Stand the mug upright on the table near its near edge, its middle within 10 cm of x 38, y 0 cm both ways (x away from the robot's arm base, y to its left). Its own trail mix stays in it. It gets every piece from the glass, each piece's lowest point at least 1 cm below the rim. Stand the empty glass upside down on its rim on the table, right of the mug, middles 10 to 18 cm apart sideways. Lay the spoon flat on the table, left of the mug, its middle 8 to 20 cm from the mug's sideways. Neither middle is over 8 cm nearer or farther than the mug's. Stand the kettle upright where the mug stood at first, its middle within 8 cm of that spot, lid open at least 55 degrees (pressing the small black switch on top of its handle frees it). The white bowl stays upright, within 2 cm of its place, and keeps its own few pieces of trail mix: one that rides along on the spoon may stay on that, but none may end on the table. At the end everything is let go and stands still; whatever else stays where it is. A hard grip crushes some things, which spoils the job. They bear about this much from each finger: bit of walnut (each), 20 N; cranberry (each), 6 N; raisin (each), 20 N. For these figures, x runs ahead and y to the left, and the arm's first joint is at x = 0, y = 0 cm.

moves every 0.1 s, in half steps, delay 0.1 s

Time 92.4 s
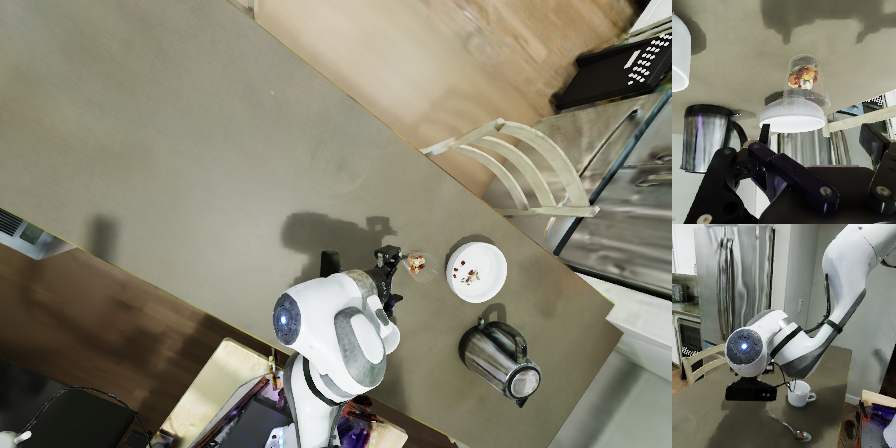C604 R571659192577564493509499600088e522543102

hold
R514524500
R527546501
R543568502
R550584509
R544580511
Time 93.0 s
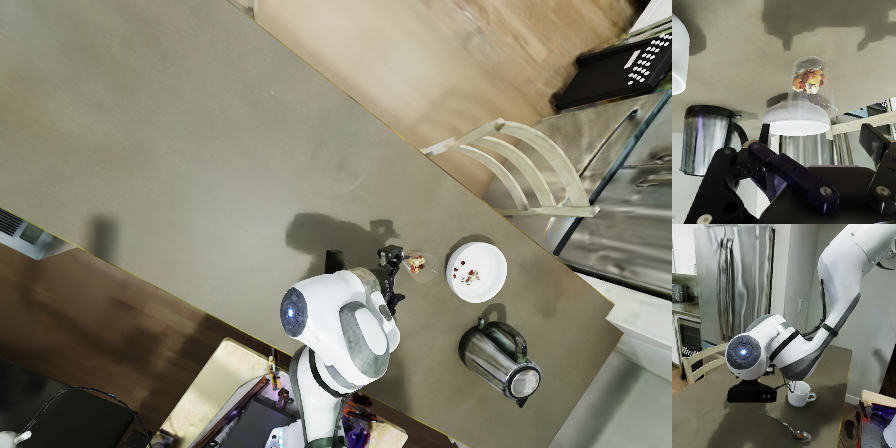C604 R575664191577563491510502600088e523545105

R547576512505500504500
R547564512506500505500
R544552511508498504500
R540544509508498504500
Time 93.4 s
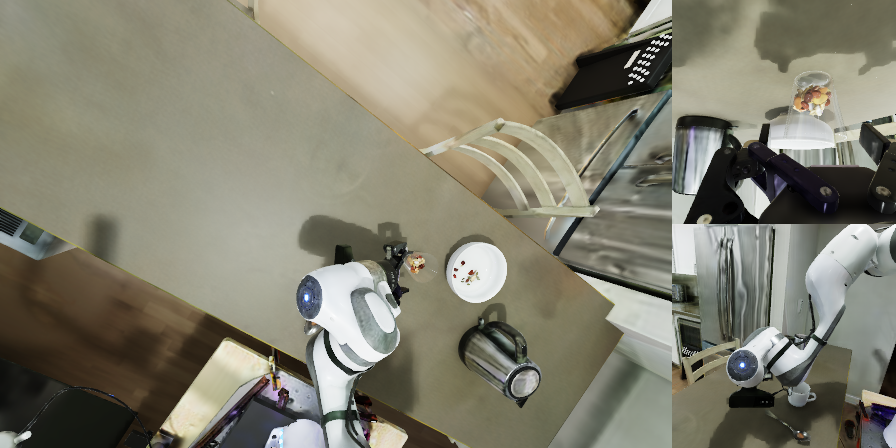C604 R582674191577563490510503599088e527550111

R534538508508498504500
R527534508506498505500
R522528507506498505500
R517526508506498505500
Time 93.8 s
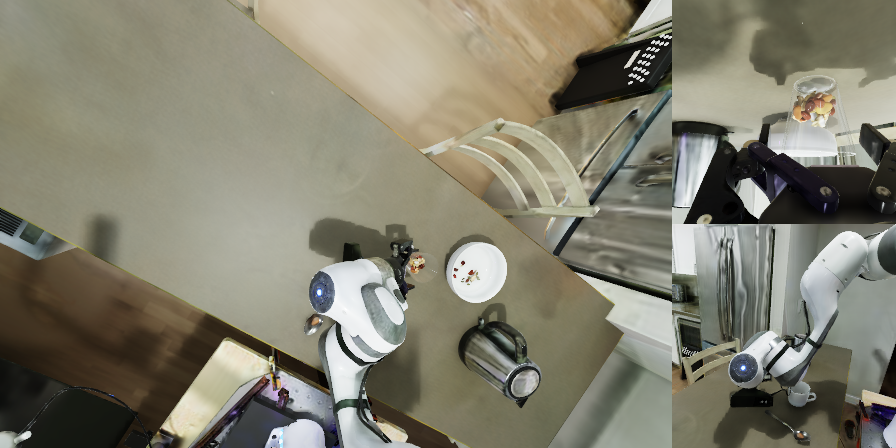C604 R588678190577563490510503599088e530552113

R513522508508498504500
R513520508508498504500
R512520507508498504500
R513522505506498505500
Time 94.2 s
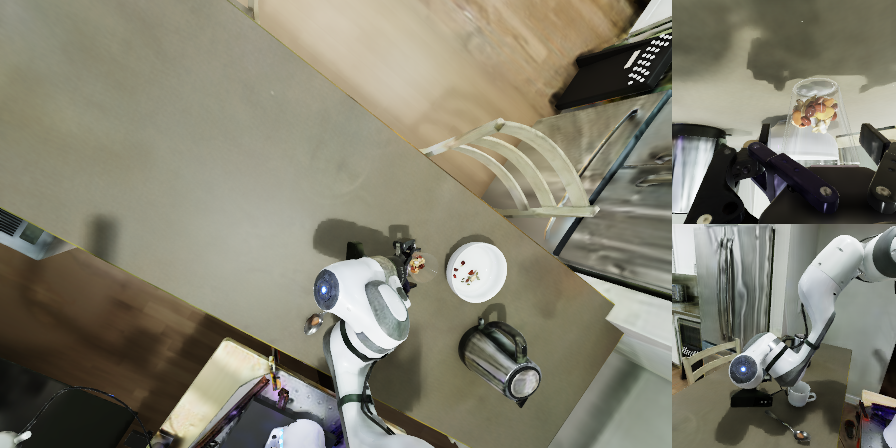C604 R590680191578562490510503599088e531554115

R511520505506498505500
R507516507506498505500
R505514507506498505500
R500510507508498504500
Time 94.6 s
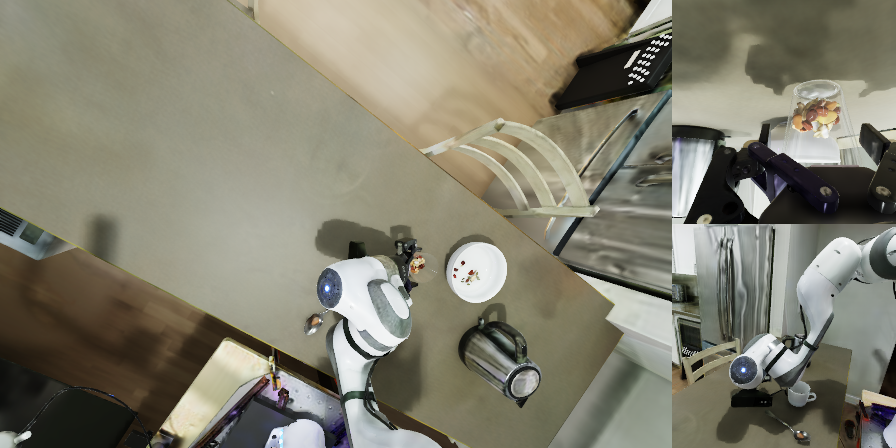C604 R592682190578562490510503599088e532554115

R500510507508498504500
R499510506506498505460
R501508502506498505460
R500506500503500505460
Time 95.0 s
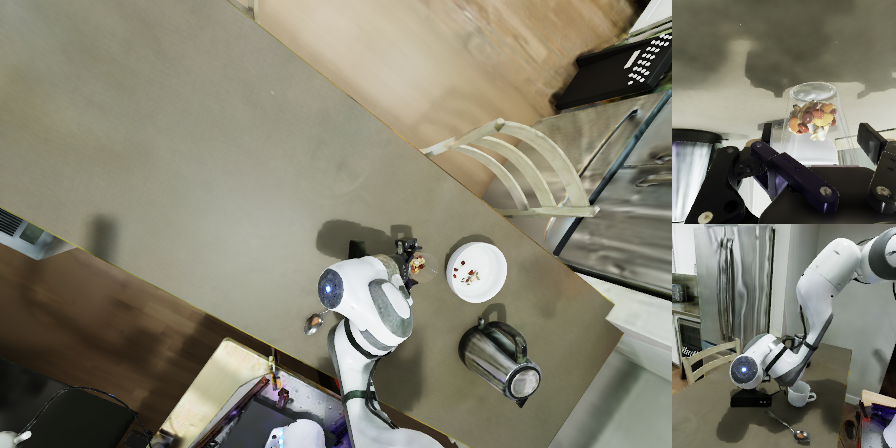C604 R592682191577563492509501600080e532555115

R498502497501500502460
R493502497501500502460
R493502497501500502460
R492502496500500500460
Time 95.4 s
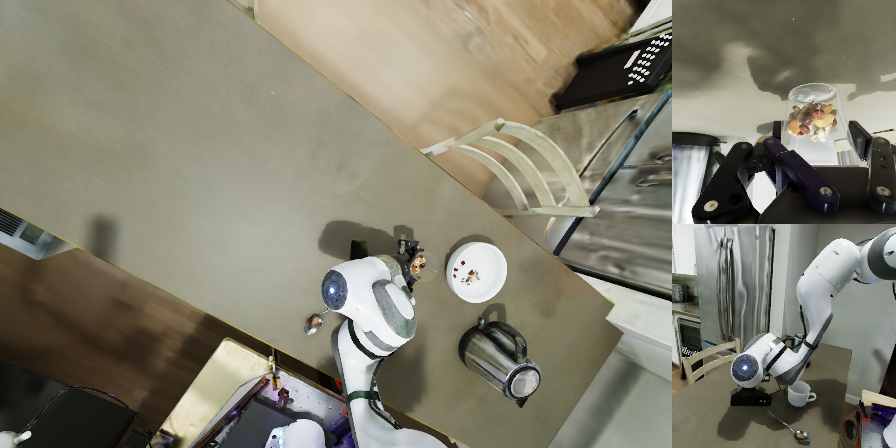C604 R593683192576564493509500600069e533555115

R492502496
R494502495
R495502493
R495502493
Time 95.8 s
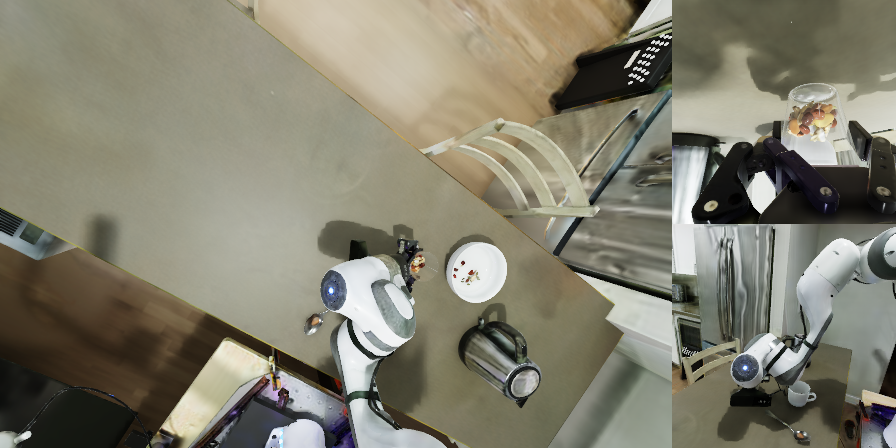C604 R592683192576564493509500600069e533554115

R497502492
R498502494
R498502494
R498502494
R498502494
R498502494
R498502494
R498502494
R498472494
R497442492
R485426481507514510490
R476410473511526517490
R468418464516536523490
R463432460517538525490
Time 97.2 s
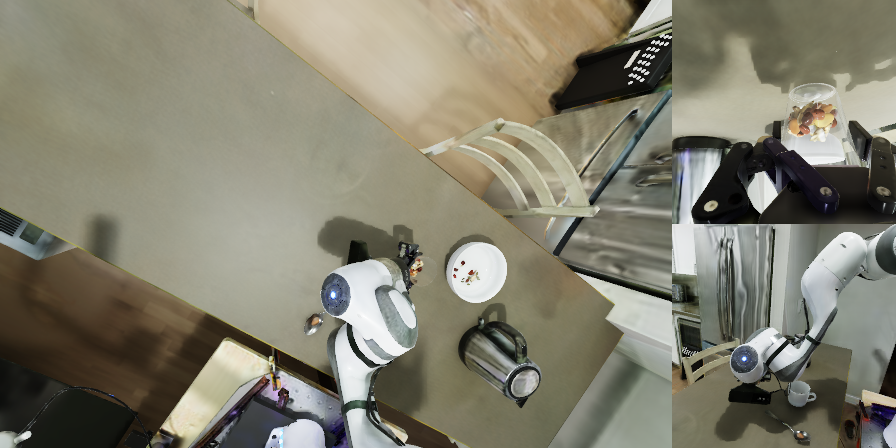C604 R588678190572569490518496598069e532551111

R461450457518538526490
R460462455519538528490
R459466458521540527490
R459466458521542527490
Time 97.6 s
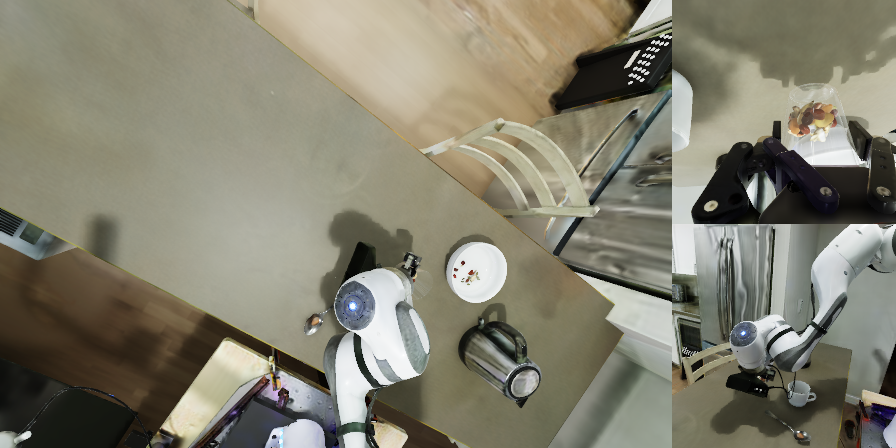C604 R582674184559579483538491592069e530546104

R457466459522544526490
R456466460524544527490
R456466460524544527490
R456464460524544527490
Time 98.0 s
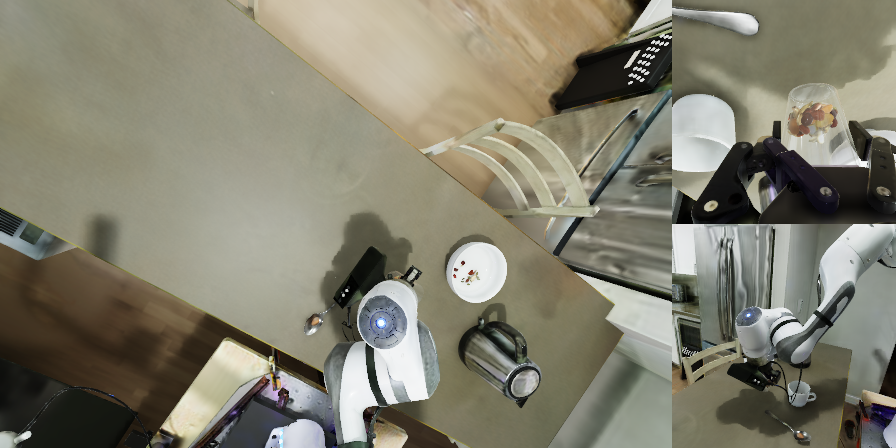C604 R575673179542589481559489580069e528542099

R456464460525544526490
R454464461524544525490
R454464461524542525490
R455464463523540523490
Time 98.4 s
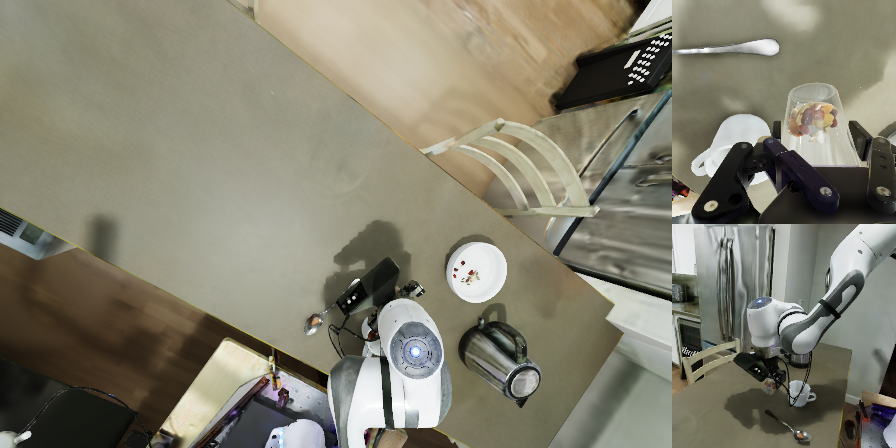C604 R568671173524596483577491563069e526538092

R466466472520530518490
R473468478516524516490
R476470482515522514490
R477472487513518513490
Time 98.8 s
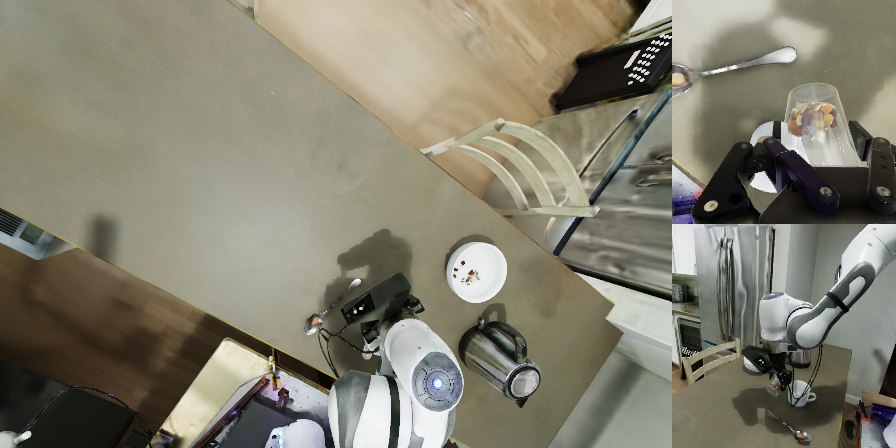C604 R562670168513598488588495548069e522536086

R480472489513516513490
R486472493511512509490
R488472493511510509490
R488472493511510509490
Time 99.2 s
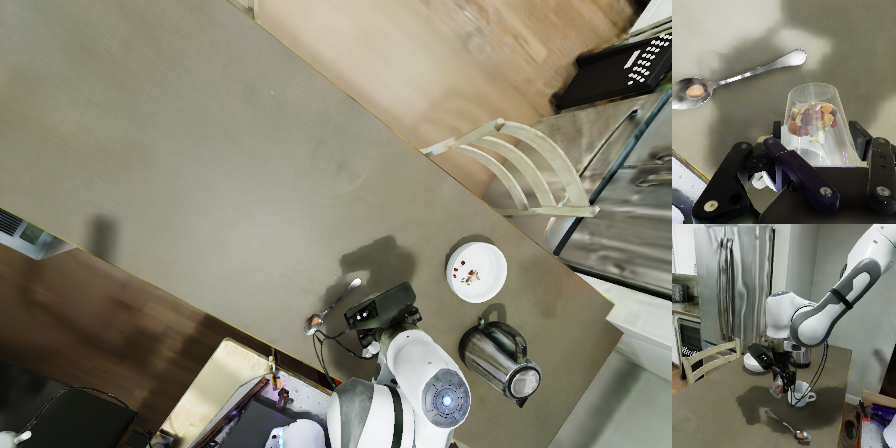C604 R559670166506599491592498539069e520534083

R488472493512510511490
R493472497510506508490
R498472501508502504490
R501474504507498503490
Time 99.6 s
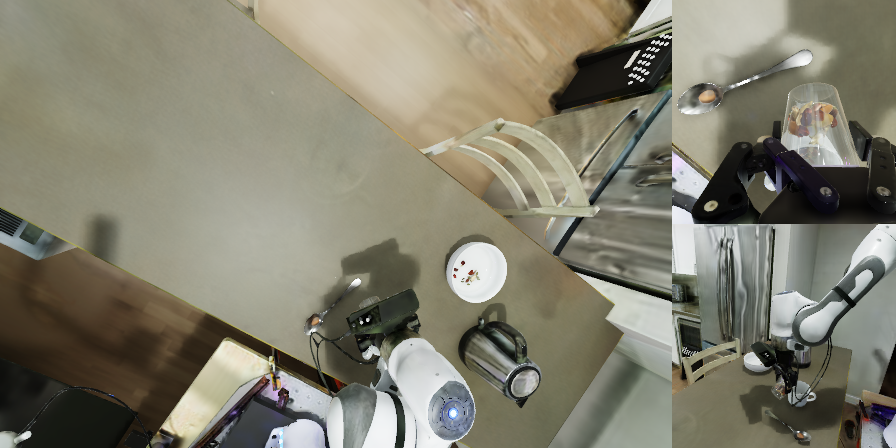C604 R557669164502600494594500533069e519534080

R502476506507498503490
R503476508507498503490
R503476508505496504490
R502478506
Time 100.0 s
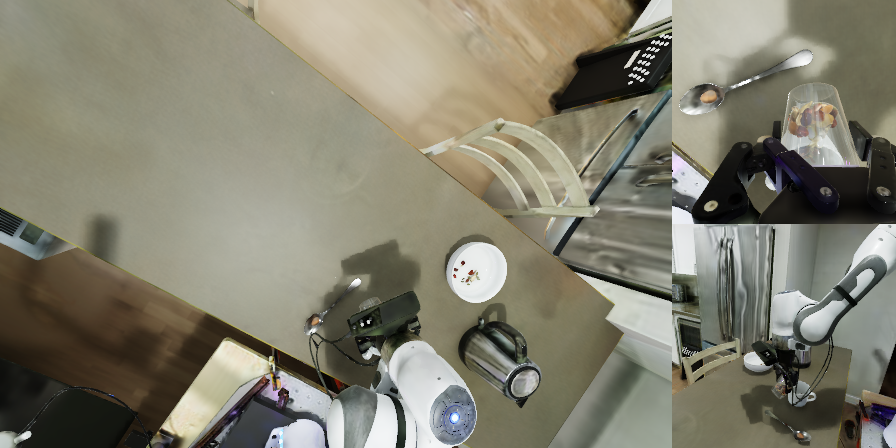C604 R557668164502600495595500533069e518534079

R501484504
R497492502
R494498499
R493502497
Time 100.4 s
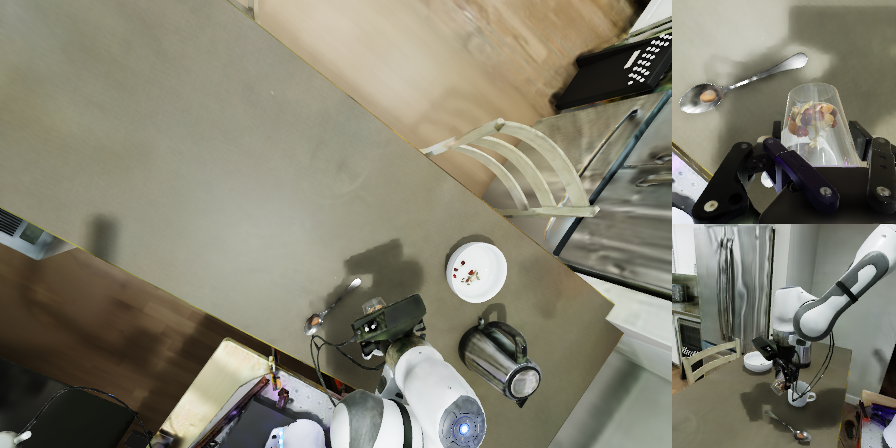C604 R558666165501600498594499534069e517533078

R495502496
hold
hold
hold
